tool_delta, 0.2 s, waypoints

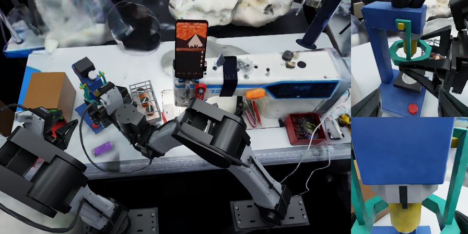R -231 697 450, -67 4 74, 74 0 67, 86. L -301 659 348, 48 24 84, 87 0 -50, 54. Camera 826, 0 88 47, 100 0 0

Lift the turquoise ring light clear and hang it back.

R500500500500500500495 L500500500500500500501
